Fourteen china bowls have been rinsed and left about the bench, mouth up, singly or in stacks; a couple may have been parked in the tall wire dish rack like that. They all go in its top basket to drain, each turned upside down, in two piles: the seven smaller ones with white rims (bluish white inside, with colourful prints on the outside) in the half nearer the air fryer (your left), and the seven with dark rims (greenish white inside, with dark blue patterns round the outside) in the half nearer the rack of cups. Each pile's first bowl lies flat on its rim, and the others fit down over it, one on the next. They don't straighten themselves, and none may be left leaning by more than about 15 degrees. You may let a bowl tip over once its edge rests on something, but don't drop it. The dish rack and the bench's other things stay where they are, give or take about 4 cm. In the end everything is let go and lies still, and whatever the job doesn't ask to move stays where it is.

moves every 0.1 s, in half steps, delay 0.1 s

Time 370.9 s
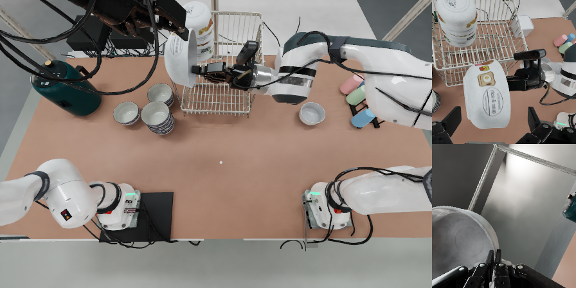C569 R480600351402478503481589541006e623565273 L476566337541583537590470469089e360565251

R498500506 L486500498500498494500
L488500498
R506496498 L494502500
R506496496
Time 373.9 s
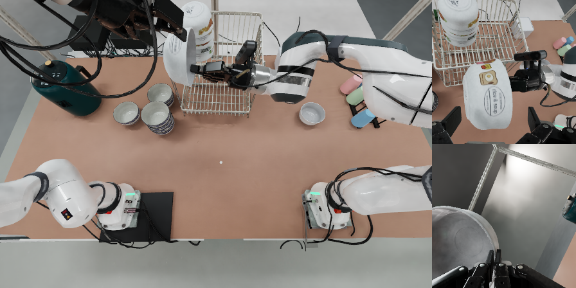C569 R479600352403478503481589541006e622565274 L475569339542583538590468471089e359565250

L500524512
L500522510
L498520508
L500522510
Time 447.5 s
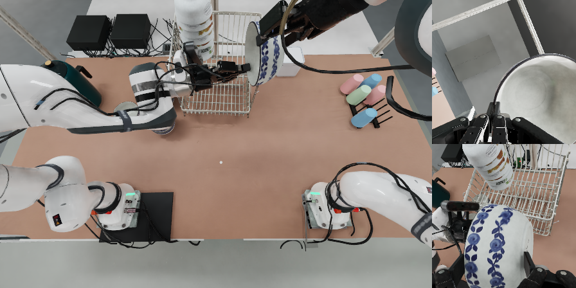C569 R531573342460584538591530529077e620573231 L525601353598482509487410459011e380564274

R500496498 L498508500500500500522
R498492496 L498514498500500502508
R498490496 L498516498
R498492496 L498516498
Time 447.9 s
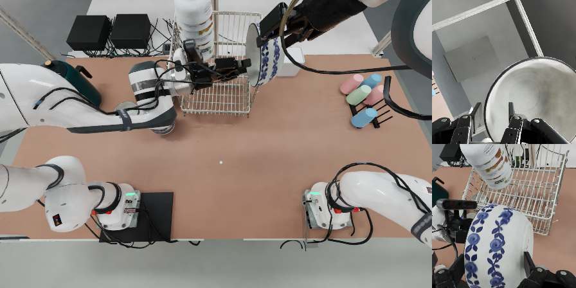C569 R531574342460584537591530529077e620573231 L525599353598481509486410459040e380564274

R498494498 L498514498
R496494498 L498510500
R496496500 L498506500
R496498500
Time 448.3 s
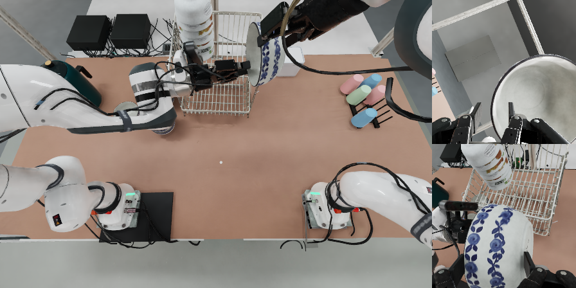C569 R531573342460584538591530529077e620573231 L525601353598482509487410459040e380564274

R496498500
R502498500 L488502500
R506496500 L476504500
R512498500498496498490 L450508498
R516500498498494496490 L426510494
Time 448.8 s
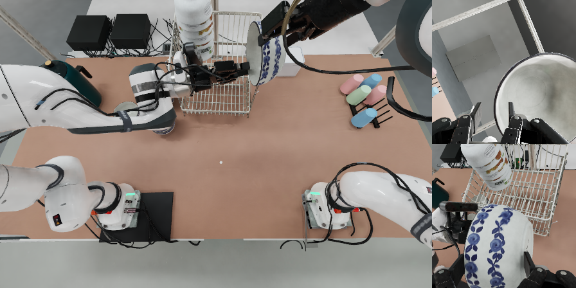C569 R532573342460583538591530530077e620573231 L524603354598482509487410459040e379564274

R514502494496486494490 L404516492500502504500
R510502492494482490490 L390518488500502508500
R504502492492480490490 L396516488500502510500
R496502494492476488490 L400520490498504514500
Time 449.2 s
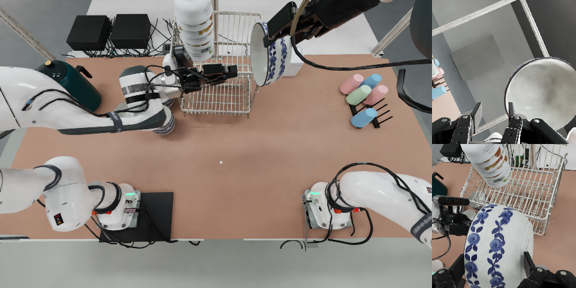C569 R535573342461585536590527534077e621573231 L514607355598485510490410458040e374564272

R492504498490472486490 L402528492496506520500
R490506502490468482490 L402536500494506526500
R490506506490476486490 L424526502494502520500
R486506510490476486490 L426528506494502522500
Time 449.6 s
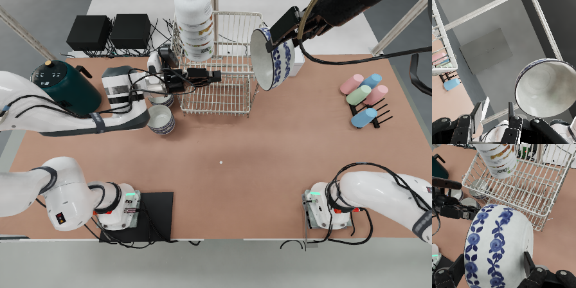C569 R536574339463589528587521545077e622571235 L500613355600496507499410457040e366563268

R484508510492474484490 L426536506494502526500
R484510510492470480490 L418546510494502532500
R484508508494476484490 L430530510494500524500
R484508512494474482490 L426530510494500526500
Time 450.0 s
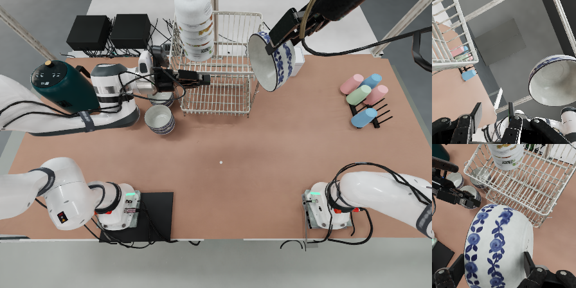C569 R536575340467592522582516555077e622568242 L491620357599509505510410458040e362564266

R484510514496472480490 L424534510494502528500
R486512514496470478490 L414542514494502532500
R484508514496476484490 L430530514494500524500
R484508518496476484490 L428530514496498524500
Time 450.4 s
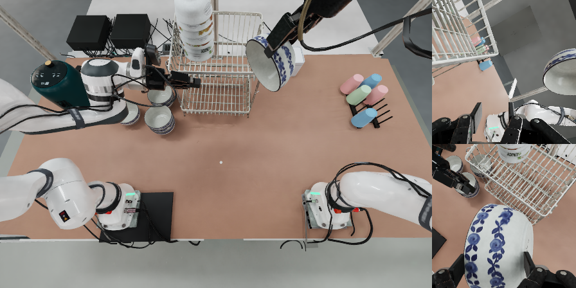C569 R535576341473595518576510564077e622567250 L481627360597523503522412458039e360564264

R484510520498474482490 L426536510496500528500
R484512522498470478490 L416542512496500532500
R482510518498476484490 L430528512496498524500
R480510522498476484490 L428528514496498524500
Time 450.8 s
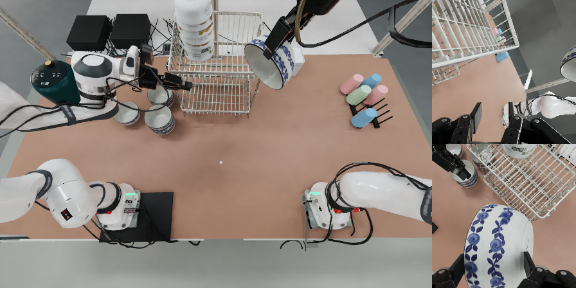C569 R535578342480597516570503571077e621566256 L473633361593536501533416457039e360564263

R484512528500474484490 L426532510496500526500
R484516530502470480490 L418540512494500532500
R482512524500476484490 L432526510494500524500
R480514526500476484490 L432526512494500524500
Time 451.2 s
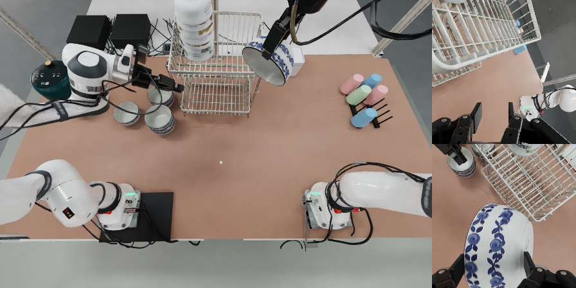C569 R535580346488598515560495580077e621565265 L461641364587550500545422457039e360564262

R480514530502474484490 L430530512496500526500
R480518534504472482490 L420538518496500530500
R480514528502476486490 L436528516496500524500
R478516530504476486490 L436530520496500526500
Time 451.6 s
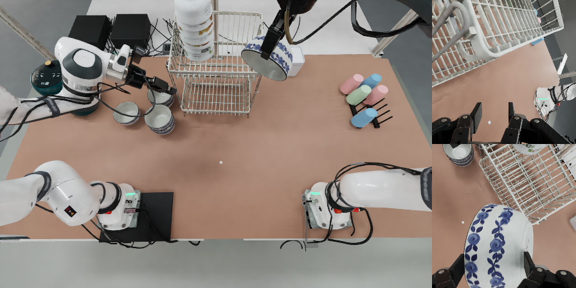C569 R535582350494598517552489585077e620566272 L453647365580560499553427456039e360564261

R478518536506474484490 L432538522494500530500
R478522542508472482490 L424546528494500534500
R476518532504478486490 L440534528494498526500
R474522536506476488490 L438536532496498528500
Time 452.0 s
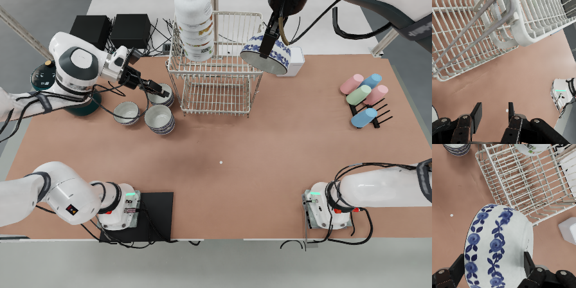C569 R534585355501598520541481589077e619567278 L443653366572570497562435456039e360564261

R474524544508474488490 L434540534496500532500
R476526552514472486490 L426546534496500536500
R474522542512478490490 L442534532496498528500
R470528548514476492490 L440536532496498528500
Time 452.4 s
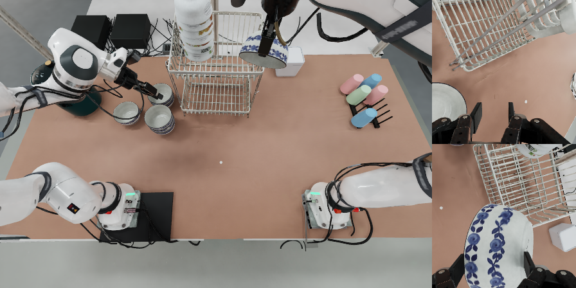C569 R534588362505597524529475593077e618568283 L432661369560580496570445455039e363564263

R468534556518474492490 L434540532496500532500
R470540566522472492490 L424546534496500536500
R478536554520478492490 L440532532496498530500
R484540562522478492490 L440534534496498530500
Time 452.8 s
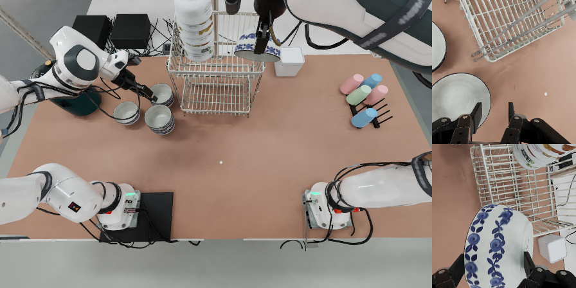C569 R531592368504595530519470593077e618568284 L423667371549587494576454454039e365563266

R490538570526478492490 L434538534498498532500
R490540580530476492490 L424544536498500536500
R498532560526482492490 L438534534498498528500
R498534560526482492490 L444536536498496528500
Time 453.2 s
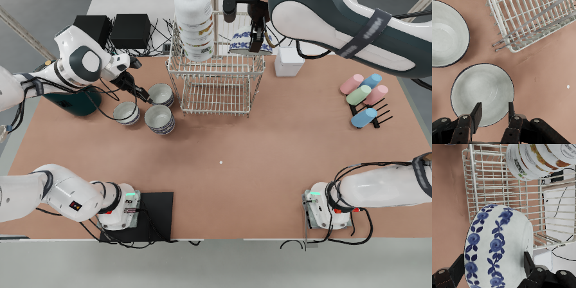C569 R528597379500593538509462592077e619568284 L414674373537593493580464452039e367563269

R496534564528480492490 L444540536500496528500
R492538576532478494490 L440546536500498530500
R496532558526482494490 L452536536502496524500
R496534560524484494490 L462538534502496520500
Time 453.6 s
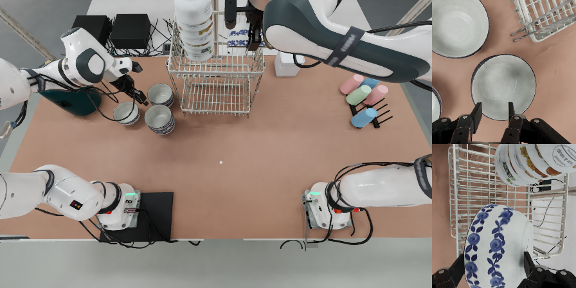C569 R527603391496588548499452588077e620568283 L405681374524597490584474451039e370564274

R494534562526484494490 L468540534504496518500
R486536572528482496490 L470544532504496518500
R484532558524484496490 L476536530504496516500
R480542558524484498490 L484536526504496512500
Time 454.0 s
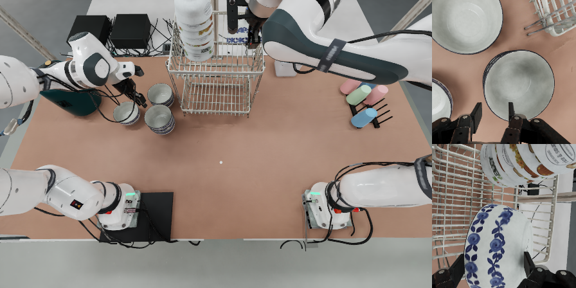C569 R528608402494582556494443582077e621568284 L401688376518598490585479451039e372564278

R474546556524484500490 L490532522504494510500
R470550556524482502490 L492530520504494508500
R470542538518486502490 L492520518504494506500
R470542526518490502490 L492512518504494506500
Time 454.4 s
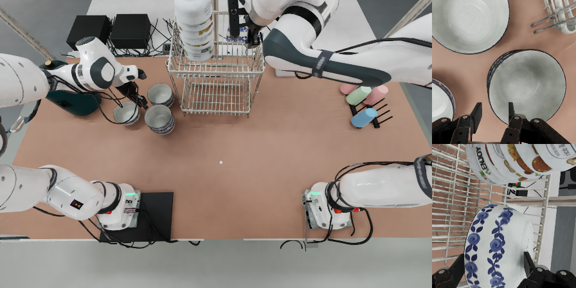C569 R528613410491577563489436576077e621568285 L401692377516598489585481451039e374565281

R470538516518492504490 L494504518506494504500
R468536512520494504490 L494498518506494504500
R468536506518494506490 L496498516506496504500
R470530502514496506490 L496498514504496504500
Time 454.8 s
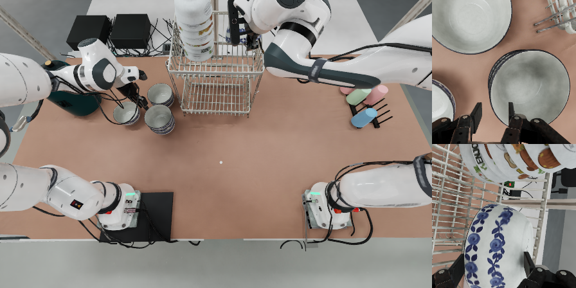C569 R528618414489572569487430571077e622568287 L400693377516598490585481451039e374565282

R470526496512496506490 L496498512504496504500
R470524492512496506490 L496498508
R468524490512496506490 L496498506
R468526488514496506490
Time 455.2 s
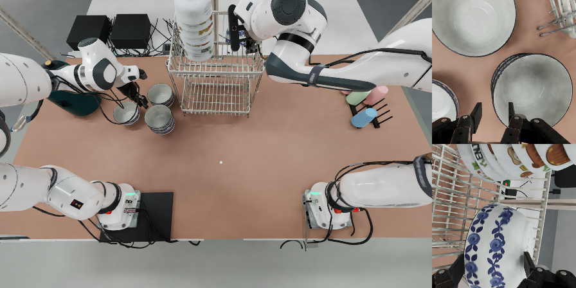C569 R528621416488568572487427567077e622568287 L400693379514599492586483452039e374565282

R470524486512496506490
R470518484510496506490
R470512484506496506490
R470506484506496504490
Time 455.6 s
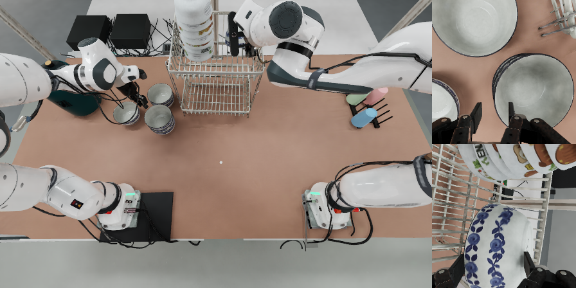C569 R527624416487565575487424564077e622568287 L400693379514599492587484452039e374565282

R470502484504496504490
R470502484504496504490
R470502482504496504490
R472504484504498504490
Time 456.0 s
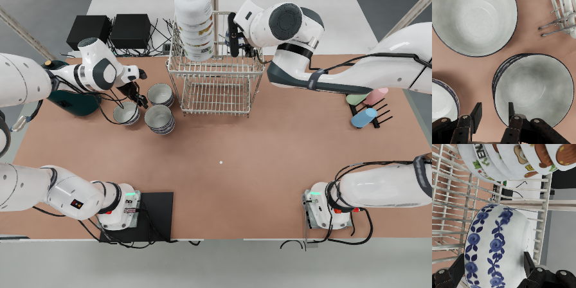C569 R527624416487565575487424563077e622568287 L400693379514599492587484452039e374565282

R480504486
R488504492
hold
hold
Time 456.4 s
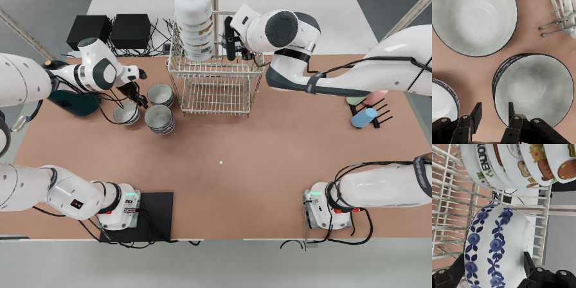C569 R523624414485563576488423562077e622568287 L400693379514599492587484452039e374565282

R502498504
R502498504
R502498504
R502498504
R502498504
R502498504
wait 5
R494506502502498500490 L502514500
R492512504504498502490 L504526500
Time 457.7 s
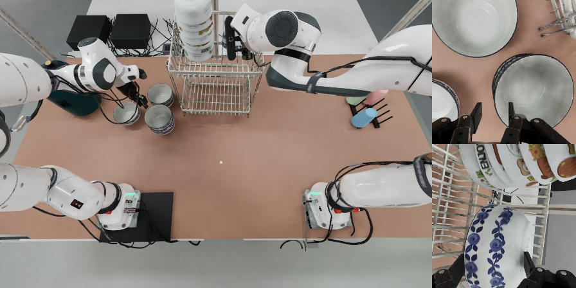C569 R524624414486563576488423562077e622568287 L400693379514599492587484452039e374565282

R488522504506498502490 L506540500
R488530502 L508550500
R490536500502498502490 L510552502
R490534496 L510548500
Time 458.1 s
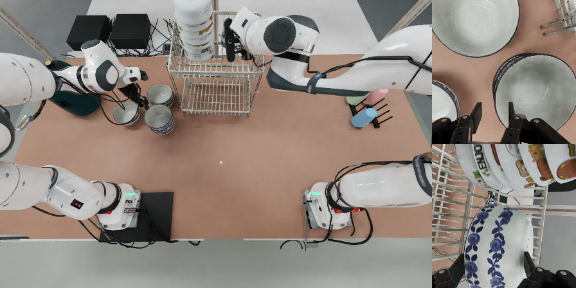C569 R523625416485560578488420559077e622568288 L400696379513599492587485452039e375566284

R490530494502500502490 L510540500
R492526494 L512534498502498494500
R492524492 L512530498502498492500
R494520492 L512524498502500492500
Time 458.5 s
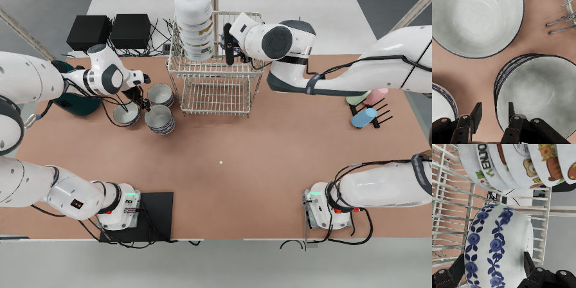C569 R522628416484559579489419558077e622569290 L400701379511599491587486453039e377566287

R494518492 L510524496502500494500
R496520492 L510526498502502494500
R496518492 L510524496502502494500
R496518492 L510520496502502494500
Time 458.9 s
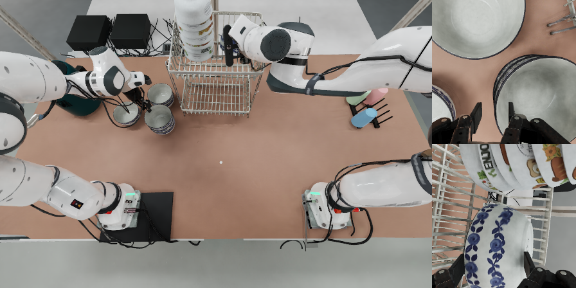C569 R522630416484559579489419558077e622569291 L400703379511599491587486453039e378567288

R496514492 L508516498502502494500
R496512492 L508512498502500492500
R496512492 L508512498502500492500
R496512492 L508510498502502492500
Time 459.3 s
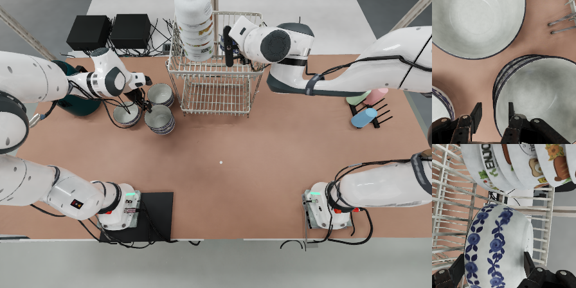C569 R522630416484559579489419558077e622569291 L401704379512599491587485453039e378567289

R496510494 L504510498
R498508496 L500508498
L500504500
hold
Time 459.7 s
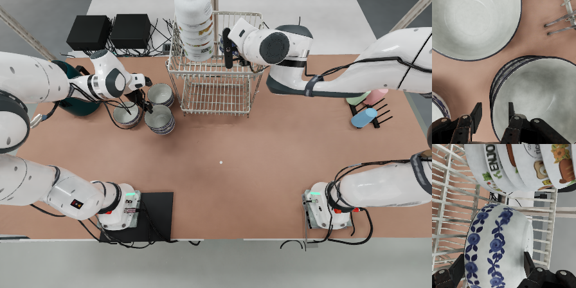C569 R522631415484559579489419558077e621569291 L402705379514599492586483452039e378567289

hold
hold
hold
R500502498500500500514 L498498500500500500460
R500502498500500500512 L500498500500500500460
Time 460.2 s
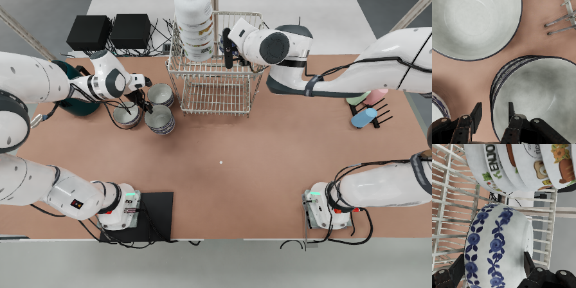C569 R522631415484559579489419558077e621569291 L401706379515599492586483452038e379567290

R500502498500500500512 L500498500500500500462
R500502500500500500509 L500498500500500500479
R502502500 L500498500500500500490
L500498500500500500490
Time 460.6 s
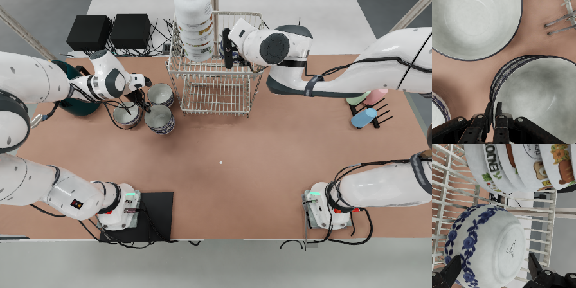C569 R521631415484559579489419558089e621569291 L401705379515599492586483452009e378567290

L500498500500500500490
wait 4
R502502494498500500500 L500488500
R502504492496500498500 L500476500
R504502486492500498500 L502452500
R504502480490500498500 L504428498
R506494474488498496500 L514404492500498494490
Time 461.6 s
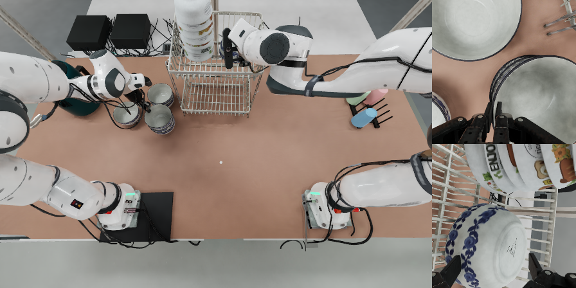C569 R522632415484560579489420559089e621569291 L402704379515599492586483452009e378567289

R508486468486498494500 L522388484500496490490
R510482470490498494500 L518404480500496490491
R514460464492500494500 L538404466498494480491
R518444458494500494500 L558404454498492470491
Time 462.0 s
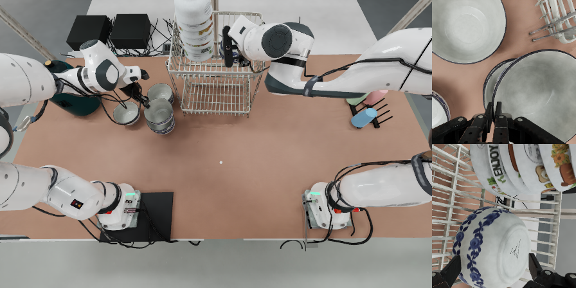C569 R521631412483564575490423563089e621569289 L405693379520598493585479451008e375565282

R522424444494504496500 L582402440498490458491
R526408436494508500500 L598398428500492450491
R530406424490516506500 L608396420502494446491
R532410416486522512500 L610394414502496444491
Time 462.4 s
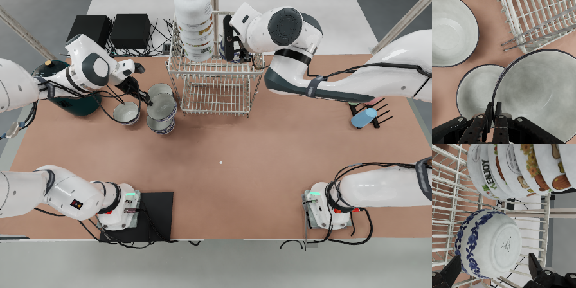C569 R521621407482566573494425566089e621567281 L416681374539592494581462456008e370564273

R528428418484524516500 L600402420502496450491
R524442420482522516500 L590410426502496454491
R520456428480520518500 L578420434500496458491
R518462432480522520500 L576422438500496458491
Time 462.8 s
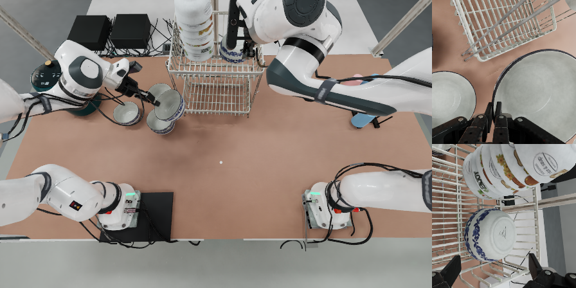C569 R524608395484569570511430571089e622565268 L432668364562578497570443458008e364564261

R516462434478522520500 L574424440500498458491
R512460434478524522500 L574424442500498460491
R510456432478524522500 L576422446500498460491
R508454430478524524500 L578418448502496460491
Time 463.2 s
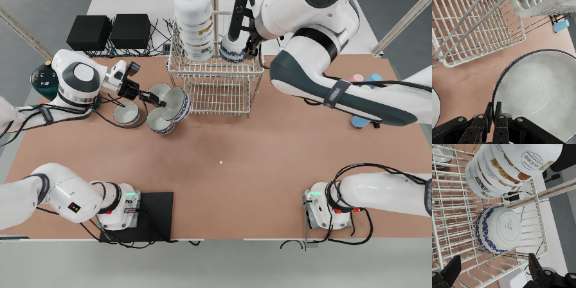C569 R526603389485573567525437574089e622565262 L441660359574567498561432459008e360564256

R506454430478522524500 L578418452502496462491
R506454430478522524500 L578420460502496464491
R506456430478520524500 L580422468502496466491
R506456430478520524500 L582422476502496468491
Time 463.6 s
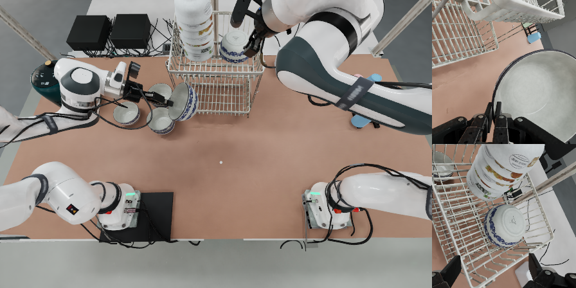C569 R527595380484577562543449574089e623565257 L454650354586551500547421459008e356565253

R502470444482514516500 L560442482502496478491
R502470444482514516500 L562442486502496480491
R500470440480514518500 L568436492502496478491
R500464436478516522500 L582426494502496474491
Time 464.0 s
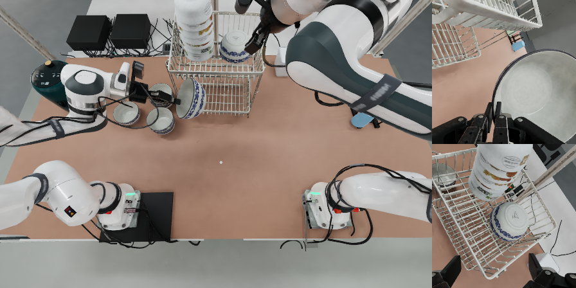C569 R528590375483579559553457573089e624566253 L462645352590543501540417460008e355566254

R500470444482512518500 L568434496502498480491
R500466440482512518500 L572436500502498480491
R498468436480514520500 L578436506500498480491
R500464430478516522500 L590434508500498476491
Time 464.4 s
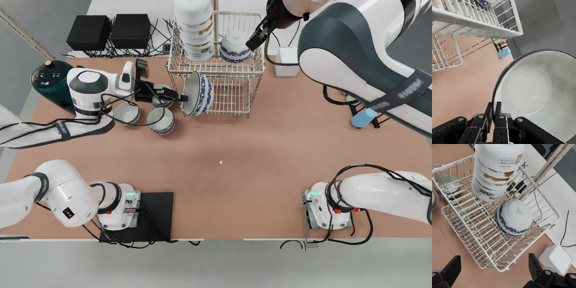C569 R529585369480581555565469569089e625566250 L472636351595531503530413460008e355565255

R498470442482510518500 L576448508500498482491
R498468440482510518500 L582450510500498482491
R498466436480512520500 L586448510500498482491
R498464430478516522500 L594440510500498478491
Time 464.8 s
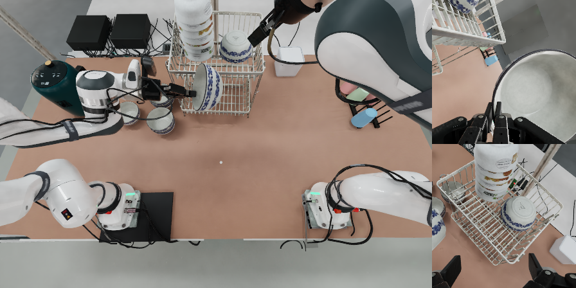C569 R530580363477582552573480565089e625566248 L481629351598521505522411460008e358565258

R498470440482510518500 L580450508500500484491
R498468438482510518500 L582448508500500482491
R496468436480512520500 L586444508500498480491
R496462430478514524500 L594434508500498476491
